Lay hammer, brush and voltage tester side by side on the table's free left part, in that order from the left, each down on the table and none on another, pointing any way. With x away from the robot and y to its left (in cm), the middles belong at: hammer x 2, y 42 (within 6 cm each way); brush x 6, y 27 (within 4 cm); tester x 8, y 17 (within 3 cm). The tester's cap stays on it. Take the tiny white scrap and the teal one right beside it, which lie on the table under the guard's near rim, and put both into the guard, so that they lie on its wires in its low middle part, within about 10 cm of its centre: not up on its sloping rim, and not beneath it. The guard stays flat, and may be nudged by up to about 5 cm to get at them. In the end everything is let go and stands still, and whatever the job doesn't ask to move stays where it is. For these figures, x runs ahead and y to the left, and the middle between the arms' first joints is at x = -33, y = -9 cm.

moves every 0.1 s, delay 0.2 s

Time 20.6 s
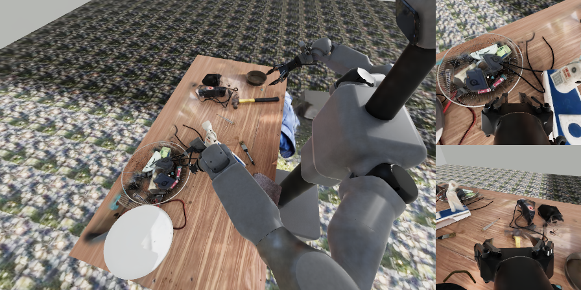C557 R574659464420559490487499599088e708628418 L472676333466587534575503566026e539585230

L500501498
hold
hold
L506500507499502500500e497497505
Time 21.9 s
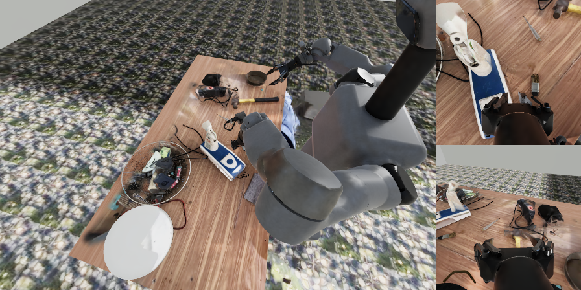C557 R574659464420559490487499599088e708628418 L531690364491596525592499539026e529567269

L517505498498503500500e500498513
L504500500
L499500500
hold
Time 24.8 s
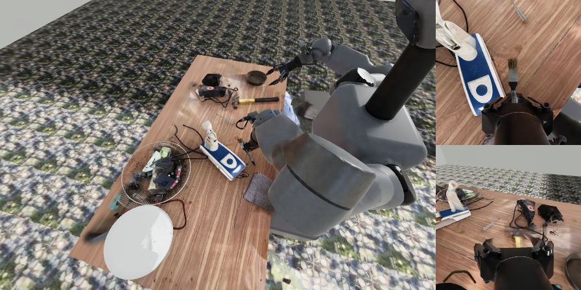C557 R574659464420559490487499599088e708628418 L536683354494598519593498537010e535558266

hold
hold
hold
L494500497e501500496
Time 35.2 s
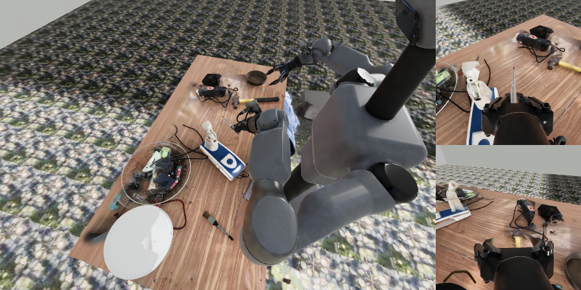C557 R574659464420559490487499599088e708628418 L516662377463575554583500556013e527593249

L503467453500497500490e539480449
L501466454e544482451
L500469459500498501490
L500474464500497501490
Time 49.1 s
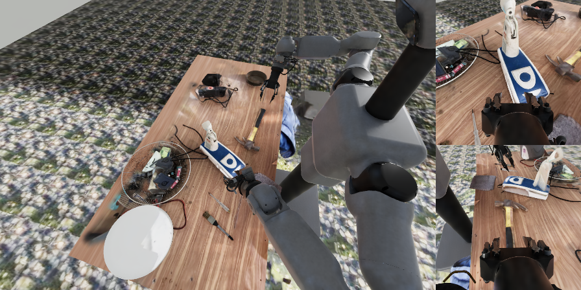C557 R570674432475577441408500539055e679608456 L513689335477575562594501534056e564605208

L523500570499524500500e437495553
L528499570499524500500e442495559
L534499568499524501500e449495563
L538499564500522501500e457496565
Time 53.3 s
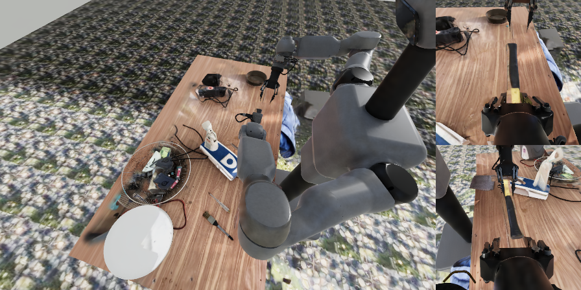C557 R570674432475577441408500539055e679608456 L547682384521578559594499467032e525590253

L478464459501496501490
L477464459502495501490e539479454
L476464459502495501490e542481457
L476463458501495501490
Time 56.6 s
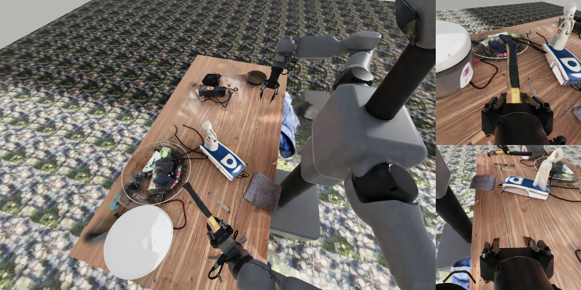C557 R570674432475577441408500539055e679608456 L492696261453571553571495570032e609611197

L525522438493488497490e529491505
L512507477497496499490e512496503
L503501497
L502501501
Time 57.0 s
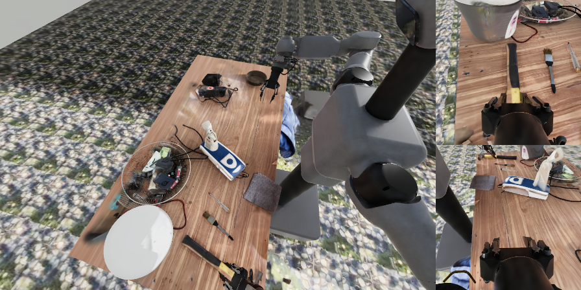C557 R570674432475577441408500539055e679608456 L501706233447577535554500584032e625609199

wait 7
L500500500500500500526
L500500500500500500526
L501491500500500500522
L502482499499500499507
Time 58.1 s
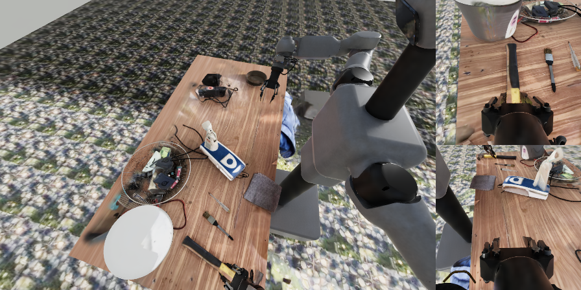C557 R570674432475577441408500539055e679608456 L501706234446577535555500584050e626609199

L505469497
L508460496
L510457492
L512457492e523485508
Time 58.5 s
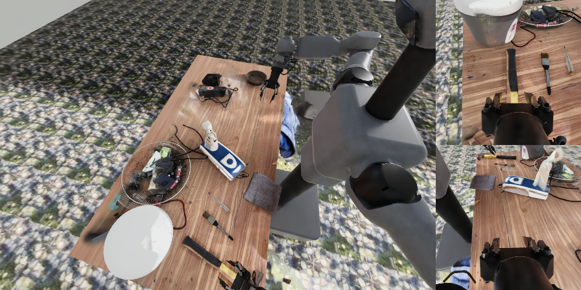C557 R570674432475577441408500539055e679608456 L503695233447577535555500584056e631607200

L511464492e518484507
L510472493
L506486496
L502496499
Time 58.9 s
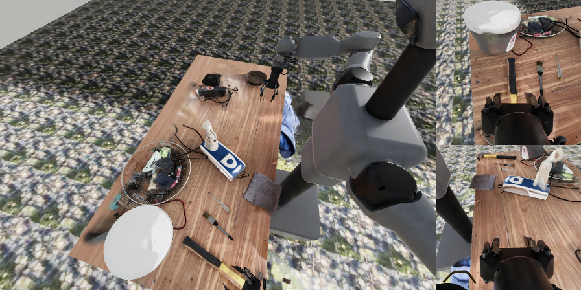C557 R570674432475577441408500539055e679608456 L507680230447577535555501583056e638604203

L502502501
L501502500
L501502500
L501502500
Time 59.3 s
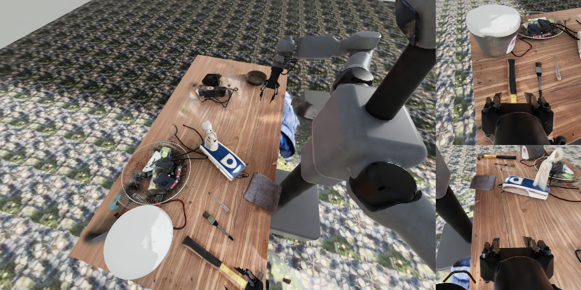C557 R570674432475577441408500539055e679608456 L507678230446577534555501584056e639603204

hold
hold
hold
hold
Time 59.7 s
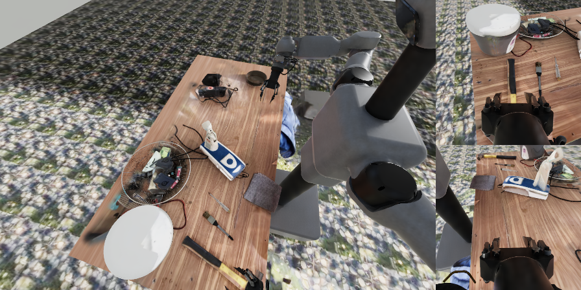C557 R570674432475577441408500539055e679608456 L507679230447577534555501584056e639603204

hold
hold
hold
hold
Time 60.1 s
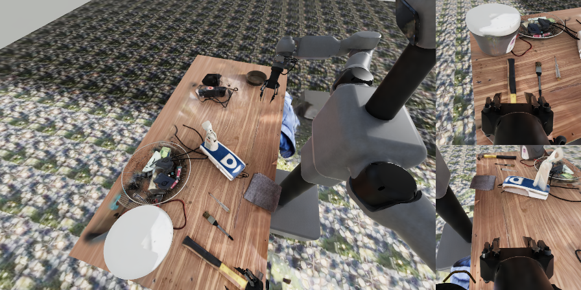C557 R570674432475577441408500539055e679608456 L507679230447577534555501584056e639603203

hold
hold
hold
hold
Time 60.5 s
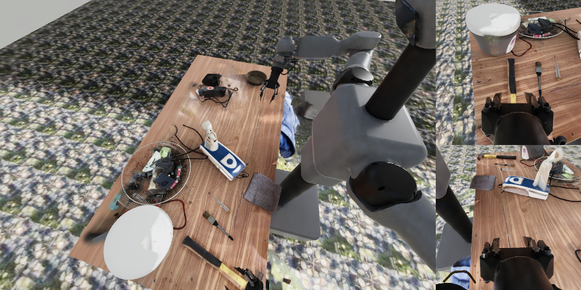C557 R570674432475577441408500539055e679608456 L507679230447577534555500584056e639603203

done
